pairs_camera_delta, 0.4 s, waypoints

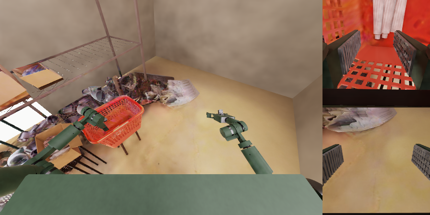R 426 50 912, 1 -14 99, 100 0 -1, 85. L -476 168 935, -13 43 89, 69 69 -23, 46. Base. Camera 1320, -1 -66 -75

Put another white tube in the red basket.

R: position x=+0 y=+0 z=+0 | L: position x=+4 y=-59 z=-69 rotation rx=-2.8 ry=-0.8 rz=-0.1 grip=+25 | base forward=+0 left=+0 turn_left=+0.0
